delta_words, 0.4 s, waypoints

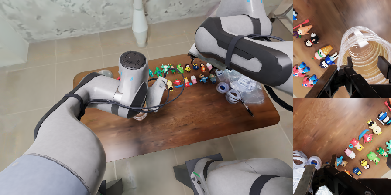R 247 568 395, -1 100 -1, -83 0 56, 87. L -42 656 249, -2 100 2, -31 2 -95, 49. Camera 852, 0 92 39, 100 0 0

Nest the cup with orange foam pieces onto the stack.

R away 1 tipaway 0 open 1 L down 31 tipright 1 open 1
